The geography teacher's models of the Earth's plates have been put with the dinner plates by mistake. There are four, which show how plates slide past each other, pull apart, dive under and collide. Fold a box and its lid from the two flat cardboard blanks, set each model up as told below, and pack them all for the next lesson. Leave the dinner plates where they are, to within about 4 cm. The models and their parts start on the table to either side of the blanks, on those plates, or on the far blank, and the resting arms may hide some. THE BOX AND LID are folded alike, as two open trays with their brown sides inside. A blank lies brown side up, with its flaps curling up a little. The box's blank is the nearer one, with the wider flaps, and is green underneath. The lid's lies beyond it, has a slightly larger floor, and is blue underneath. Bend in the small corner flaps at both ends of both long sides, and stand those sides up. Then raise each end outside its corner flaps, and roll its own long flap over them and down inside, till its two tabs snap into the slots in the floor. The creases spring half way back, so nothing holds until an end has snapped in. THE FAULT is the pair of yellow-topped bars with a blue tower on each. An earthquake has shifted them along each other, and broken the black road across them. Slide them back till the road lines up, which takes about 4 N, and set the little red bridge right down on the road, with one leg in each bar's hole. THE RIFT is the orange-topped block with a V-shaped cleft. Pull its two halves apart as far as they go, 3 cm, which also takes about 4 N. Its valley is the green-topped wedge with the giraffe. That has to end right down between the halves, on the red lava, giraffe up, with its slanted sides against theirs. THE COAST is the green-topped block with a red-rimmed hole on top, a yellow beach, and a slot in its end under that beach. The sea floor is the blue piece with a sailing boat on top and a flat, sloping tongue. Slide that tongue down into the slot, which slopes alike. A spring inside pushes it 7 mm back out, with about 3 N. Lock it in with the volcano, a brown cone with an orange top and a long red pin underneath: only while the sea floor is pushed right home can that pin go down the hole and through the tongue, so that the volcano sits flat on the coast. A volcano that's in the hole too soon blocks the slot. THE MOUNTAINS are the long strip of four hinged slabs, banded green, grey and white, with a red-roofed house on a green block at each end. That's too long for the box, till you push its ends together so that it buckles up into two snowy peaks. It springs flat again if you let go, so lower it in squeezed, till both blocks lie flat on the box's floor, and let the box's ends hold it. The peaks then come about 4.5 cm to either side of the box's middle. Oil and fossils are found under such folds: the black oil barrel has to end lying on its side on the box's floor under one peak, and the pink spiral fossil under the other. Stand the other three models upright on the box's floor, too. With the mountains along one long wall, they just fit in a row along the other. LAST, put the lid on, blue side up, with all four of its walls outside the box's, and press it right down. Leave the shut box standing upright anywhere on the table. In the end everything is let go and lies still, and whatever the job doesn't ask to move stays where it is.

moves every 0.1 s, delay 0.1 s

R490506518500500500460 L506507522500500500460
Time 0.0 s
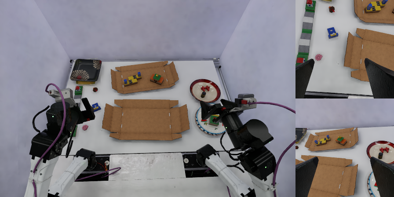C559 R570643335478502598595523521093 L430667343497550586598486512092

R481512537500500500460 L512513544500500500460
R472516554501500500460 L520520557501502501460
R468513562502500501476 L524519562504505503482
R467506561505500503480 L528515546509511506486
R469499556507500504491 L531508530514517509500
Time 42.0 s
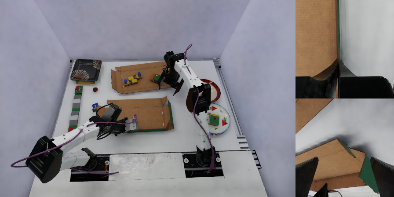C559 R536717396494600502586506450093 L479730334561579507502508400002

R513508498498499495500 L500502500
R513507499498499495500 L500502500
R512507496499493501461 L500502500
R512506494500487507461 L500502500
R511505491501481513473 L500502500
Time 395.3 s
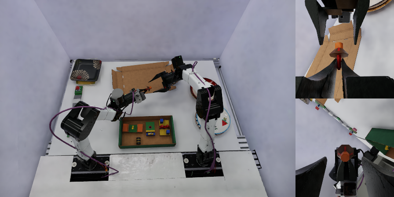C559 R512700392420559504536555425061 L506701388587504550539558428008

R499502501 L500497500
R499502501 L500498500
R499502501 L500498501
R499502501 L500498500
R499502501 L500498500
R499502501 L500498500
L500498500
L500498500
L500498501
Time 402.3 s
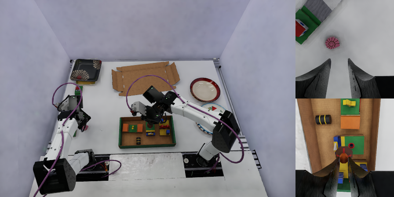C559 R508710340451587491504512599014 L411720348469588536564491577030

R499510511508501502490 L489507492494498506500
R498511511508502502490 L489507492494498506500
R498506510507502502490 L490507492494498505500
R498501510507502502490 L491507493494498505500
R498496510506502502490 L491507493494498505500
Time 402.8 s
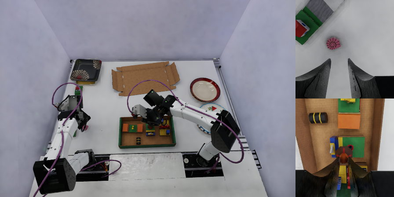C559 R508715341451587493503510599014 L411720348468588536563492577030

R499496509506502501490 L491506493494498505500
R500496508505502500490 L492505493495498505500
R500496508505502500490 L492505493495498504500
R500496508505502500490 L492505493495498504500
R500496508505502500490 L493505493495499504500
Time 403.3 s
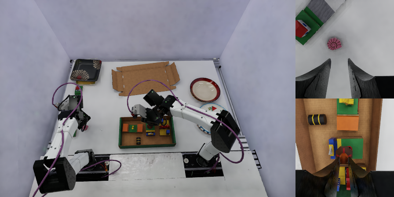C559 R508715341450587493503509600014 L410721348467588535563493577030

R500496508505502500490 L493505493495499504500
R500496508505502500490 L493505493495499504500
R500496507505502501490 L493505493495499504500
R500496506504501501490 L493505493495499504500
R499496503503501501490 L493505494496499504500
R500496501 L495504494496499503500
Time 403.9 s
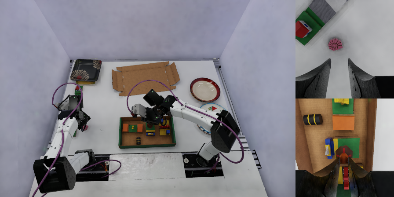C559 R508715343451587497504506600014 L409721347465588533562495578030

R500496501 L497503495497499502500
R500496501 L498502496
R500496501 L498502496
R500496501 L499502497
R500496501 L499502497
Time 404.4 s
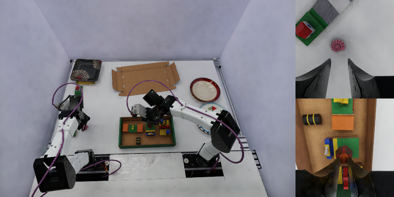C559 R508715343451587498504505600014 L409722347464588532562497578030

R500496500 L499502497
R500497500 L499502497
L499502497
L499502497
L499501497
L500501497
L500501497
L500501497
R501504500 L500501497
R502507500 L500501497
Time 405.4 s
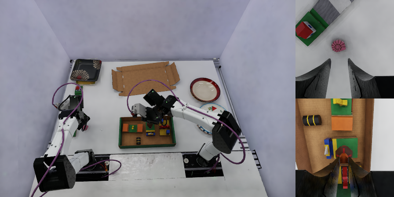C559 R508714343450587499504504600014 L408722347464588532562497578030

R503509500 L500501497
R502509500499500501490 L500501497
R501505501 L500501497
R500502502 L500501498
R499499502 L500500498
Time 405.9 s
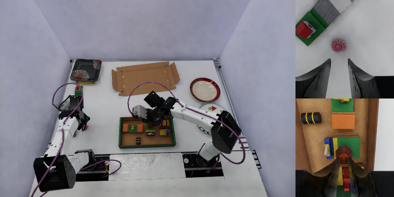C559 R509717342451587498504505600014 L408722347464588531562498578030

R500499502
hold
hold
hold
hold
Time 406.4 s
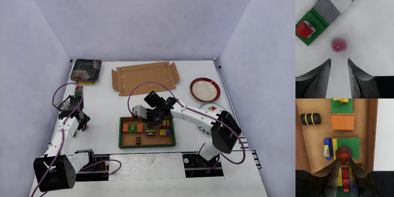C559 R509717342450587498504504600014 L408722346464588531562498578030

hold
hold
hold
hold
hold
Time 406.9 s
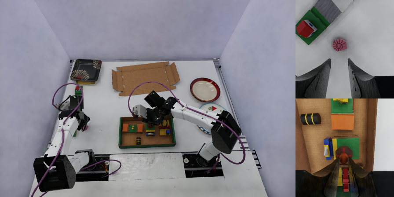C559 R509717343450586498504505600014 L408722346464588530562498578030

hold
R500501500
R500503501
R500504501
R500505501
R500505502
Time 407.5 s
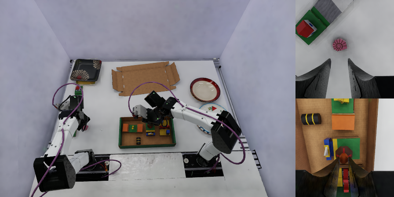C559 R509717342449586498504505600014 L408722346464588530562498578030

R500506502
R500507502
R500509501
R500510501
R499511501
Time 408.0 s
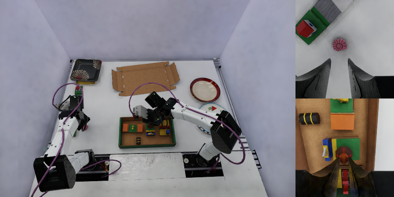C559 R509719343449586498504505600014 L408722346464588530562498578030

R499509501
R499507501
R499506501
R499506501
R500506500
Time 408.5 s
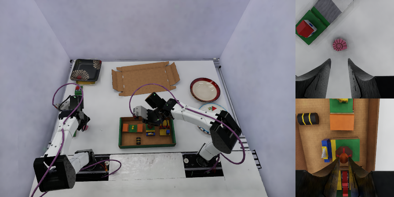C559 R509720343448586498504504600014 L408722346464588530562498578030

R500506500
R500506500
R500506500
R500506500
R500506500
R500506500
R500505500
R500505500
R500504500
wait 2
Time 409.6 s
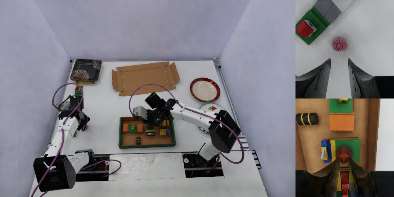C559 R509721343449586498504505600014 L408722346464588531562498578030

hold
hold
hold
hold
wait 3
R501499500500501500540 L500500500500500500525
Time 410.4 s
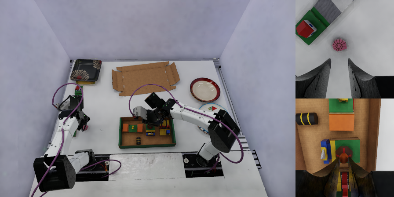C559 R509721343449586498504505600014 L408722346464588531562498578030

R500499500500500500540 L500500500500500500525
R500500500500500500540 L500500500500500500518
R500500500500500500540
R500500500500500500538
R500500500500500500526
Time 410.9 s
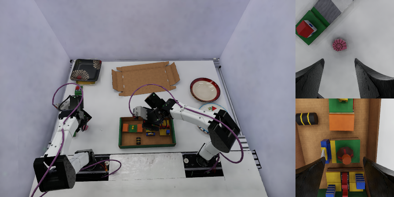C559 R509721343449586498504505600090 L408722346464588531562498578055

hold
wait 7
R500502497503500495500
R500504493506499490500
R500506491509499485500 L499506500500494500500
R500506489510499482500 L497512501500488500500
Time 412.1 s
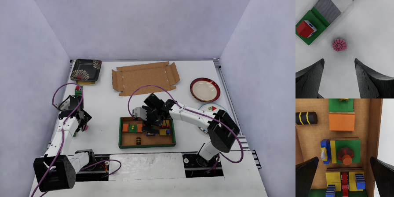C559 R508723341454589499501501600092 L408722346463588531562498579055

R502506495509501485500 L496517501500483500500
R501504503509503489500 L496521501501481500500
R501506507507504494500 L496521502502484500500
R500508507505503497500 L496522501502487500500
R498507508504502499500 L497524499501492500500
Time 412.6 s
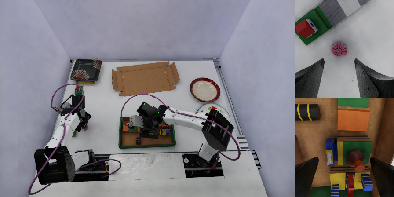C559 R509727339466594505500495600092 L406727347459588524548498588055

R498507508503502499500 L497525498500494500500
R500507508 L496523498500496500500
R501506509501502499500 L496522498
R502503508 L497518497
R502504507499501499500 L497517496
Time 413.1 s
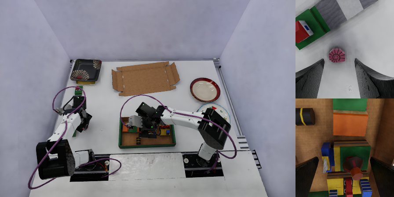C559 R508730340466594505500495600092 L405732348458588523545498589055

R501506505497501499500 L498517496
R501507503496500499500 L498517495
R499506502495499500500 L499515493
R497504502495499501500 L499512493
R496502502495499501500 L500511493
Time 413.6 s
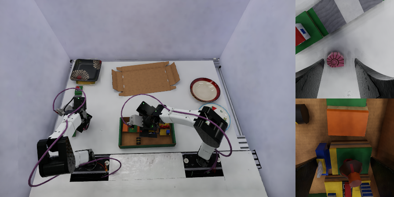C559 R509734341468595500502500600092 L405734349458587524544496590055

R496500502497499501500 L500511492
R494496503 L500511491
R494492504 L500511491497500500500
R494492505 L500511490497500500500
R494492505 L500511490497500500500
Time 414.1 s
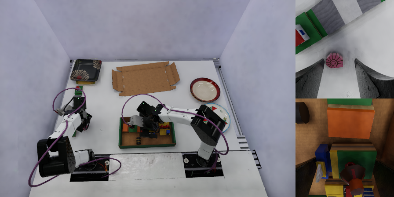C559 R510736340469595497501504600092 L405734350458587525544496590055

R494492505 L500511490497499500500
R494492505 L500511491497499500500
R494492505 L500510491497499499500
R495492504 L500510491
R497495504 L500510491
R500498502 L501510491
R501499502 L501510491
R501499502 L501509492
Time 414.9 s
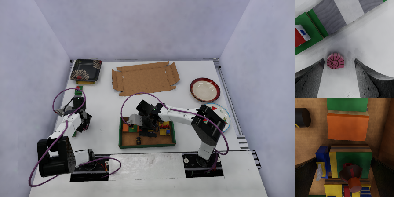C559 R508734341467594497501503600092 L404735349458587524544497590055

R501499502 L501508494
R501499502 L501508494
R501499502 L501508494
R501499502 L501507494
L501507494
L501507494
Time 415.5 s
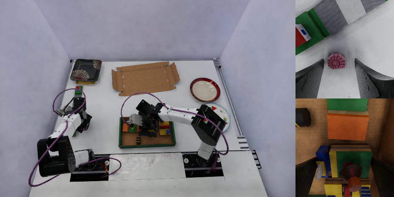C559 R508734341467594497500504600092 L404735349458588524544497590055

L501507494
L501507494
L501506495
L501504497
L501502499
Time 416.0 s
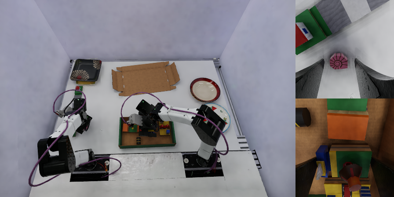C559 R508734341467594497500504600092 L404736347458588522543498590055

hold
hold
R500500500501500500460 L501501500500500500460
R500500500500500500460 L501501500500500500460
R500500499500500501460 L501501500500500500460
R500501497499500501460 L501501500500500500469
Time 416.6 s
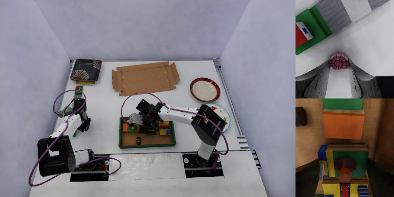C559 R508734342468595498501502600074 L404737347458588522543498590031

R500501496499500501460 L501501500500500500469
R500501496499500501460 L501501500500500500469
R499501496
R499501496
R499501496
R499501496
R499501496
R499501496
R499501496
R500501496
R501501496
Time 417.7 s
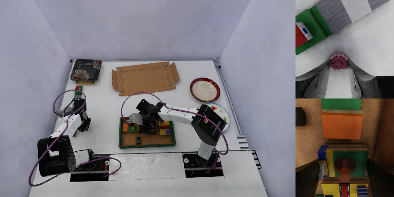C559 R508734343467594499501502600074 L404737347458588522543498590031

R501501496
R502501496
R502501496
R502501496
R502501496
R502501496
R502501496
R502501496
R502501496
R502501496
R502501496
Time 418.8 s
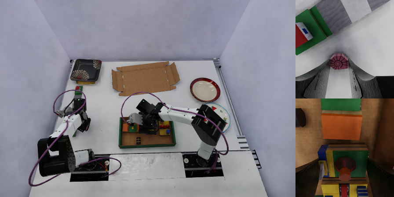C559 R508734343466594499501501600074 L404737347458588522543498590031

R502501496
R502501496
R502501497
R502501497
R502501497
R501501498498500499515
R501501499498500499515
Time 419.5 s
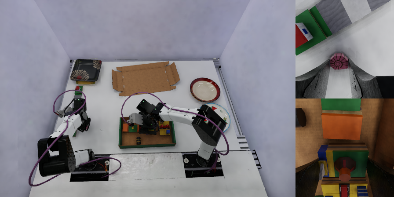C559 R508734343466594499501501600074 L404737347458588522543498590031

R501501499498500499515
R500500502
R500495504 L503477498500501500490
R500489506 L507454498499503499490
R500479506 L515437496499506499490
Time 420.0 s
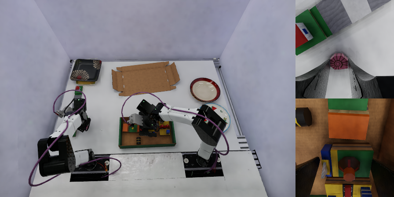C559 R508734341466594496501505600088 L404736347458588521543499590031

R499469507503500499500 L522426500501508499490
R497452509504501500500 L538441491499512499490
R495438511505501502500 L548459480495515499490
R504436515505507502500 L560476474493518499490
R515441516504513501500 L564482474495518499490
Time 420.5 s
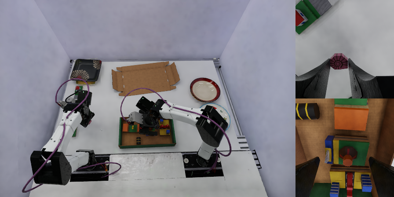C559 R508722340467594495502506600088 L421717347464589529561498580032

R534458519503523498500 L566484478497518499490
R547470524502531497500 L566485481499517499490
R554477528502537496500 L565486484499516500490
R558482529502540495500 L566487485499516500490
R562487527501541494500 L566486486500516499490
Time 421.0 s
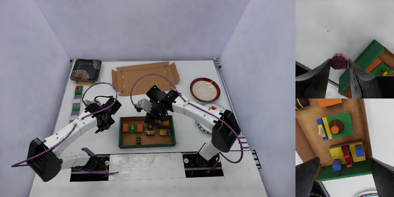C559 R523711346467594505536508593088 L451716341476591535583500556032

R563489527501541493500 L566486487500516499490
R565488527501541493500 L567487487500516498490
R566487528501541493500 L568488487499517498490
R569486528501540493500 L569488486499517498490
R571486527501540492500 L571488486498518497490
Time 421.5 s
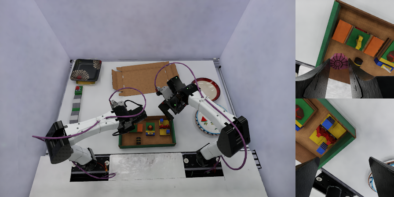C559 R546708354476596515578510562088 L479715336485591539594501534032

R571484528501539492500 L574488486498519496490
R570480529502539492500 L574488485497519496490
R549480525504527493500 L575488483497521497490
R529485519504515493500 L575488482497522497490
R512492512503505494500 L550488485497517498490
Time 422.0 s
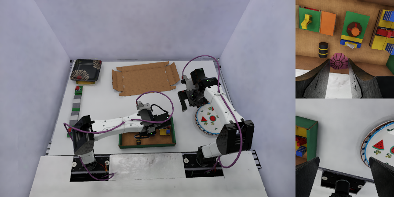C559 R567704360488597522597507523088 L510715332497591541599498511031

R507494510502502494500 L525489489497511499490
R506494511503501495500 L504488493497506500490
R506493511503501495500 L500486495498504499490
R506493511503500495500 L500486496498503499490
R506494511503500495500 L500486496498502499490
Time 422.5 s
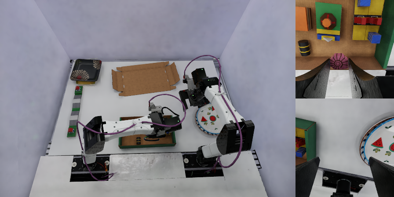C559 R567704359488597521597508521088 L516716330500592540600498504032

R506493511503500495500 L500486496498502499490
R506493512503500495500 L500486496498502499490
R506493512503500495500 L500486497498502499490
R506493512503500494500 L500486497498502499490
R506493512503500495500 L500486496498502499490
R506493512503500495500 L500486496498502499490
R506493512504500495500 L500486496498502499490
R506493512504500495500 L500486497498502499490
R506493512504500495500 L500486496498502499490
R506493512504500495500 L500486496498502499490
R506493512504500495500 L500486496498502499490
R506493512503500495500 L500486497498502499490
R505495510503500496500 L500486496498502499490
R503498505501500497500 L500487497498502499490
R502500502 L499489496
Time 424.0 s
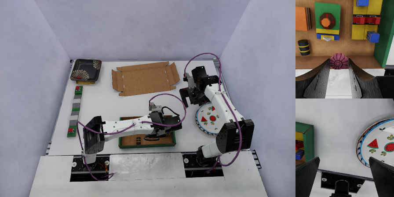C559 R568703362491597523598504521088 L517715330501592540600497503032

L499489497
L499489497
L499489497
L499490497
L499490497
L499490497
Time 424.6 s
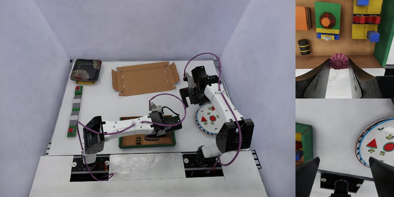C559 R568703362492597523598503521088 L517715330501592540600498503032

L499490497
L499490497
L499490497
L499492498
L499493499
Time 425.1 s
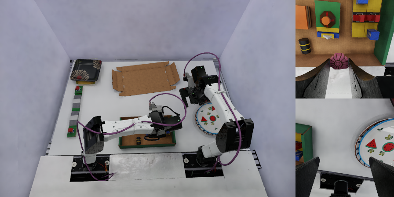C559 R568703362492597523598503521088 L517714329501592539600498502032

L499494499
L500494499
L500495500
L500495500
L499504501
L498514501
L498523501
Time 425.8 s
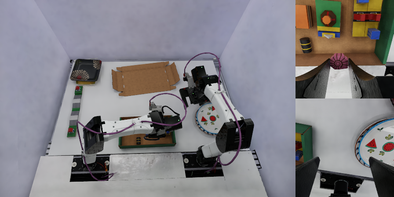C559 R568703362492597523598503521088 L516715329501592538600499501032

L498530501
L502529501
L504529501500500496490
L505522501500500496490
L505521501500500497490
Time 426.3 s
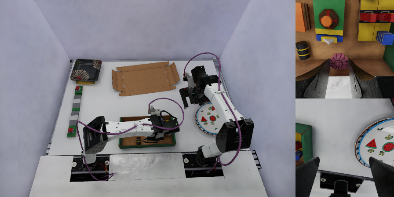C559 R568703362492597523598503521088 L515725328500593537600500501032

L504520501
L502522500
L500522499
L500520500
L500521500
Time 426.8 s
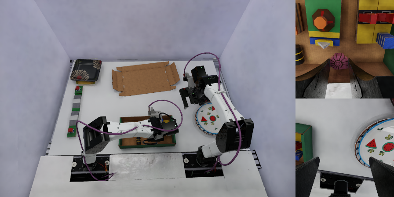C559 R568703362492597523598503521088 L516728329503592538600497501032

L499521500
L498522499
L498522499
L498520499
L498517499
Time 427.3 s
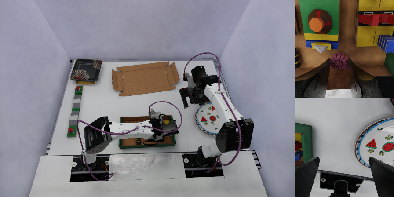C559 R568703362492597523598503521088 L516732329503592538600496501032

L498514499
L497513499
L497513499
L496513499
L496513499
L496513499
L496513498
L496513498
L496513499
L496513499
L496513499
L496513498
L496512499
L496513499
L496513499
L496513498
L496513498
L496513499
L496513499
L496513499
L496513499
L496513499
L496513499
L496513498
L496515498
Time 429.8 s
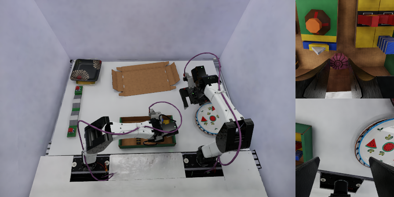C559 R568703362492597523598503521088 L517732329503592538600496501032

L496516499
L498513500
L498511500
L499508499
L498508499
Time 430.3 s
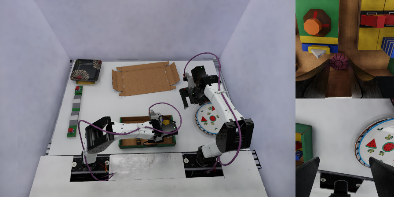C559 R568703362492597523598503521088 L516734329503592538600497501032

L498508499
L498508499
L497508499
L497508499
L497508500
L498508499
L498507499
L498507499
L498507500
L498507500
L498507499
L498507499
L498505499
L499503499
L499503500
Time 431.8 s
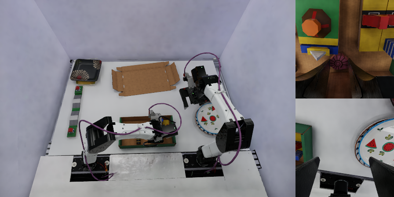C559 R568703362492597523598503521088 L516736329502593538600497501032

L499503500
L499503500
L498502499
L498502499
L498502499
L499502499
L499502499
L499502499500499500514
L499502500500499500512
L498502500500499500512
L498502500
L499501500
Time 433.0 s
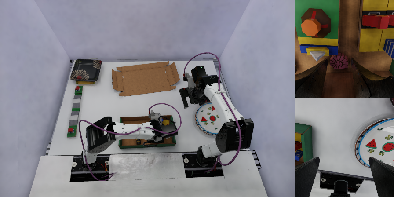C559 R568703362492597523598503521088 L516736328502593538600497501043

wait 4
L500495500
L500490500
L500482500
L500473500
L501462500
L502453501
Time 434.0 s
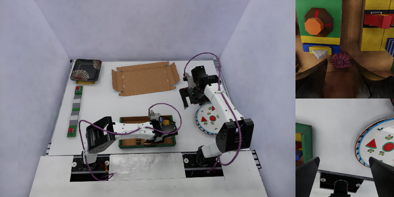C559 R568703362492597523598503521088 L516734328501593537600499501043

L501447500
L499443500
L483449504499499499500
L468457509497498500500
L455464512496498501500
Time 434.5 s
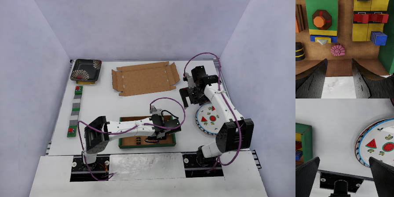C559 R568703362492597523598503521088 L515721330502593537600498502043

L449473515495499502500
L446482512495501503500
L448488510494502503500
L462491506495503502500
L464491507496503501500
